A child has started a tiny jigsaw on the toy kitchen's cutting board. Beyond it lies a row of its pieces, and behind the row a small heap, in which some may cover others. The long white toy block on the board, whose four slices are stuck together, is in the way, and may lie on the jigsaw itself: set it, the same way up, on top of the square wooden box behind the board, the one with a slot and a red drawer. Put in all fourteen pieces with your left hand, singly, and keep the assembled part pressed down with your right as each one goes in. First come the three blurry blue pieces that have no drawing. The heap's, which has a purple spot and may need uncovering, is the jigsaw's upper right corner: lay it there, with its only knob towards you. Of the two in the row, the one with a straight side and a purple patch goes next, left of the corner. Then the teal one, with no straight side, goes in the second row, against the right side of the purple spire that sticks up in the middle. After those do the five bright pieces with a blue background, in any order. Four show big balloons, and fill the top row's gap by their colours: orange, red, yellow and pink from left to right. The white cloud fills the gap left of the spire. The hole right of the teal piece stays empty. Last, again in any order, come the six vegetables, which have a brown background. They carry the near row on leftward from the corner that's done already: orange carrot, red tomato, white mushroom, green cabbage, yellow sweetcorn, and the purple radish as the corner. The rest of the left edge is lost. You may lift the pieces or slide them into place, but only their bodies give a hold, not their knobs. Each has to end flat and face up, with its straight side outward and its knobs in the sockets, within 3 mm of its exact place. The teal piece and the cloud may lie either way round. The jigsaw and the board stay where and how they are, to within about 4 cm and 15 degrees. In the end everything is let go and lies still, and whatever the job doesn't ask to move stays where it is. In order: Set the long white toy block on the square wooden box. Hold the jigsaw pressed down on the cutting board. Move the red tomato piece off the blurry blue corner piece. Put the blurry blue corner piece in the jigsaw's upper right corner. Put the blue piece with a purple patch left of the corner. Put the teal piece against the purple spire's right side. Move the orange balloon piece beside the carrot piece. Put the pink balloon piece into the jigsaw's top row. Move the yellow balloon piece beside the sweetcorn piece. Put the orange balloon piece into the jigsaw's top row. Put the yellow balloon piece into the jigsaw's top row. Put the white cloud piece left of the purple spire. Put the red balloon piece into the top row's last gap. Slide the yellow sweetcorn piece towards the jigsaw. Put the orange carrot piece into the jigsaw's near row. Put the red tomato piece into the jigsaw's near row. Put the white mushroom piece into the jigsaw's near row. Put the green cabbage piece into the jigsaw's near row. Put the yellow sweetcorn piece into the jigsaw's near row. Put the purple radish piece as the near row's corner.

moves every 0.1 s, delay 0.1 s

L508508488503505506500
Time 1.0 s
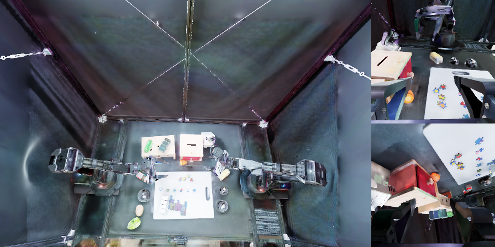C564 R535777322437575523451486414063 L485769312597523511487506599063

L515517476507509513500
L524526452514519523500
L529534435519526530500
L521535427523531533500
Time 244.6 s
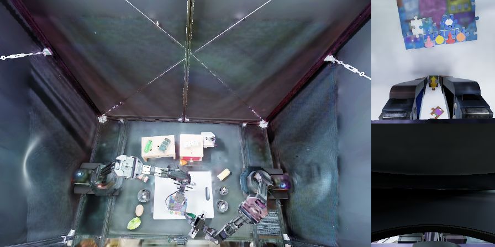C564 R502810257426539555441501420000 L506811289500598482597496478013

R502504501 L498506501
R503504502 L498506500
R503504502 L497506500
R502504501 L499501500500501501500
R502504501 L500496500500501499500
R503504502 L502492501
R502504501 L504486500501500497500
R502504501 L503482496500499496500
R503504502 L502478492500499494500
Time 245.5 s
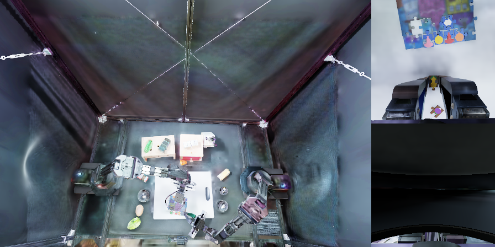C564 R502810257426539555441501420000 L506809289501598482597495477011

R503504502 L492482473500497495500
R502504501 L483487455499495497500
R502504501 L473490434498495498500
R503504502 L467492424498494498500
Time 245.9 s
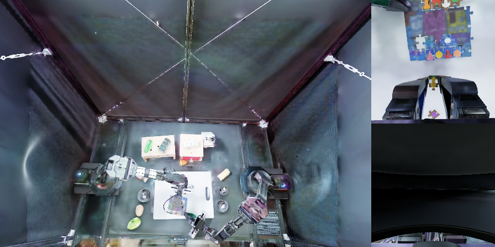C564 R502810257426539555441501420000 L502804277506598482598491485011

R503504502 L465498429498494499500
R502504501 L465503437499495501500
R502504501 L472508461500496502500
R503504502 L479509479501498502500
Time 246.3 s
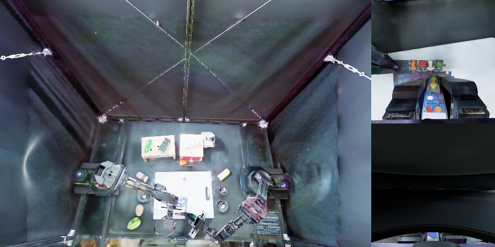C564 R502810257426539555441501420000 L491805257506598481599492492011

R503504502 L488509493501499502500
R502504501 L492507498501500502500
R502504501 L494506499
R503504502 L495505499501500502500
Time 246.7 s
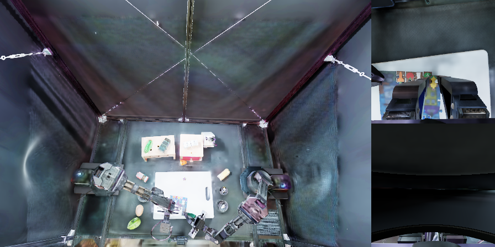C564 R502810257426539555441501420000 L487808254504598482600494493011

R503505501 L497504499
R502504501 L498503498
R503504502 L498503498
R503504502 L499503498
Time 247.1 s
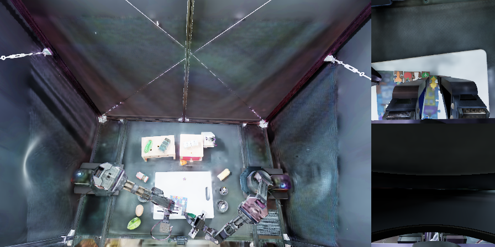C564 R502810257426539555441501420000 L486808255504598482600495494011

R502504501 L499503498
R502504501 L499503498
R503504502 L500502498
R503504502 L500501498
R502504501
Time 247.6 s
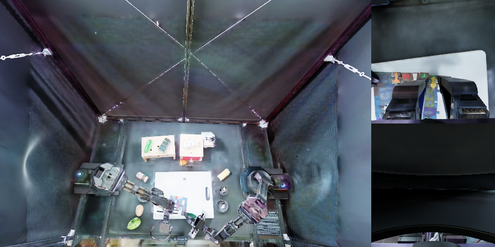C564 R502810257426539555441501420000 L486809254503598483600496494011

R502504501
R503504502
R503504502
R502504501 L501501500
R502504501
R503504502 L500502500
R503504502 L499502500
R502504501
R502504501
R503504502
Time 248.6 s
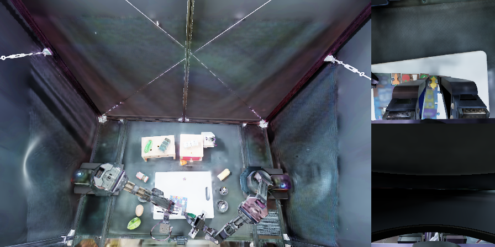C564 R502810257426539555441501420000 L486809254503598483600496493011

R503504502
R502504501
R502504501 L499501501
R503504502 L499501501
R503504502 L499501501
R502504501 L499501501
R502504501 L499501501
R503504502
R503504502
R502504501
R502504501
R503504502 L500501500500500500511
R503504502 L500501500500500500511
R502504501 L500500501500500500507
R502504501
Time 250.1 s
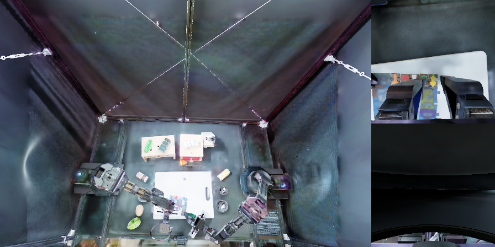C564 R502810257426539555441501420000 L486810254503598483600496493020

R502504501
R503504502
R503504502
R502504501
R502504501 L501496500
R503504502 L502493499500500498500
R503504502 L505487502499502497500
R502504501 L509482505498504496500
R502504501 L517482521499512496500
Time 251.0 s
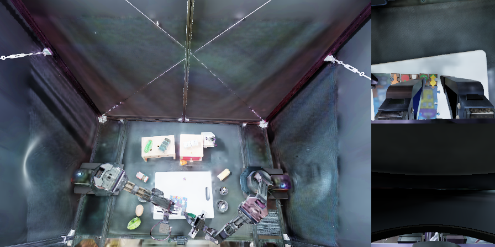C564 R502810257426539555441501420000 L486809254503598483600496491021

R503504502 L527484538500518495500
R503504502 L538487560501526496500
R502504501 L545490575502533496500
R502504501 L546494584503536498500
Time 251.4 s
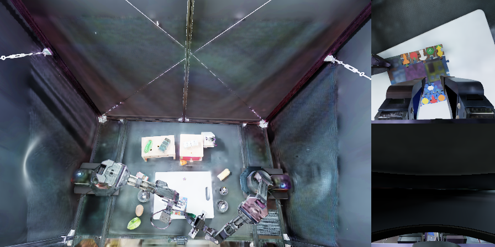C564 R502810257426539555441501420000 L495805271501598482589491456021

R503504502 L545495586503537498500
R503504502 L537497573503531499500
R502504501 L530498561503526500500
R502504501 L516502538502517501500
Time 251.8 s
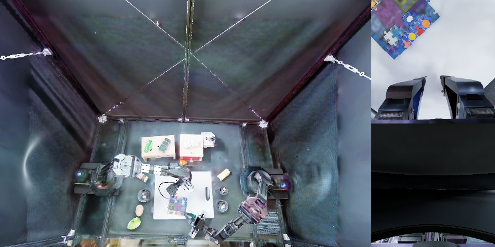C564 R502810257426539555441501420000 L507805295495599485565492425021

R503505501 L506506523501509502500
R503504502 L501506510500503502500
R503505501 L500504505500501502500
R502504501 L500502504
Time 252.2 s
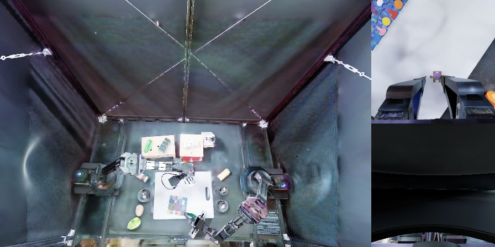C564 R502810257426539555441501420000 L508809302490599486556494417021

R503504502 L501499504
R503504502 L501497505
R502504501 L502497504
R502504501 L501497504
R503504502 L501497504
R503504502 L501497504
R502504501 L501497504
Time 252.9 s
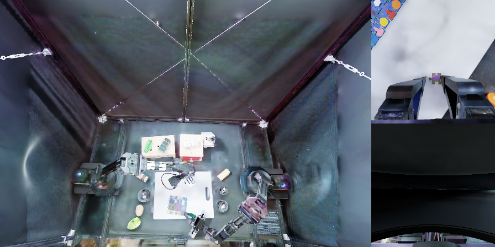C564 R502810257426539555441501420000 L508810302489598486555494417021

R502504501 L501497502
R502504501 L501497501
R503504502 L501497501
R502504501 L501497500
R502504501 L501498500
R502504501 L501498499
R503504502 L502497500
R503504502 L501498500
R502504501 L501498500
R502504501
R503504502
R503504502
R502504501
R502504501
R503504502
R502504501
R502504501
R503505501
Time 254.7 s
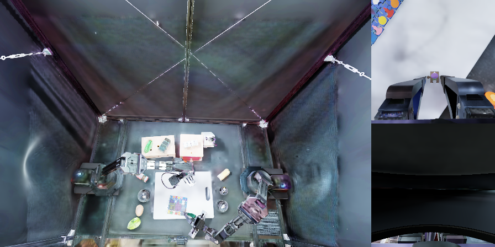C564 R502810257426539555441501420000 L508809303490599486556494417021

R503504502 L499502500500500501500
R503504502 L497505500
R502504501 L496506500500500502500
R502504501 L494507500
R503504502 L492511500500500504500
R503504502 L492514500500500505500
R502504501 L492514500500500505500
R502504501 L492514500500500504500
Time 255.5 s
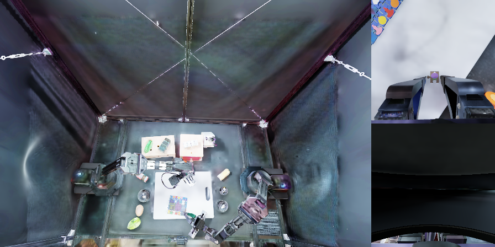C564 R502810257426539555441501420000 L508809303489598486556495417021

R503504502 L494511500500500503500
R503504502 L494511500500500503500
R502504501 L494511500500500503500
R502504501 L494511500500499504500
R503504502 L493510500500500503500
R503504502 L495507500
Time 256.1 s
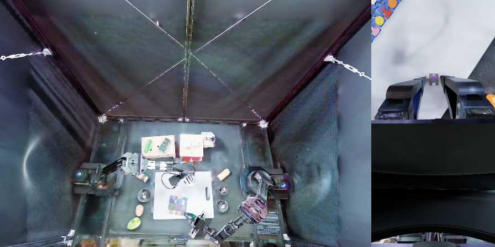C564 R502810257426539555441501420000 L507811303488598486556495417021

R502504501 L496506499
R502504501 L496505500
R503505501 L496505500500500502487
R503504502 L496505500500500502487
R503504502 L496506500500500502493
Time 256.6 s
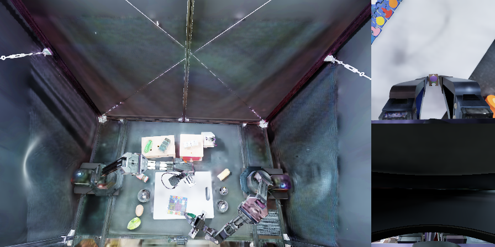C564 R502810257426539555441501420000 L507811303488598486556495417014

R502504501 L496506501
R502504501 L496506501
R503504502 L496506501
R503504502 L498500501500500501500
R502504501 L500495501501500500500
R502504501 L502490501501500498500
R503504502 L504486500
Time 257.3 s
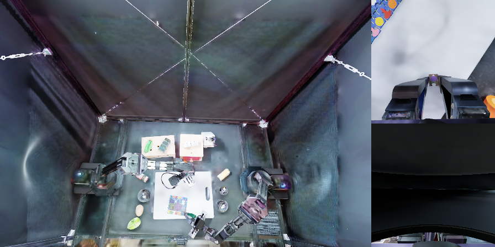C564 R502810257426539555441501420000 L507811303488598486556495417011

R503504502 L504480496500498496500
R502504501 L504476492500496494500
R502504501 L497476475499488493500
R503504502 L489480459498481494500
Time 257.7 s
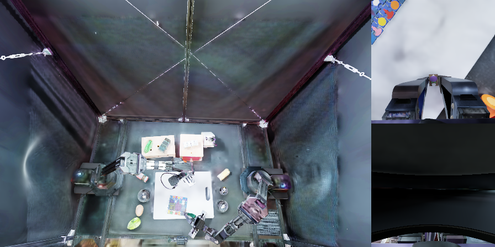C564 R502810257426539555441501420000 L507808303490599487560495420011

R503504502 L479484435497472495500
R502504501 L472485419496466495500
R502504501 L468486412495463496500
R503504502 L466486410494463496500
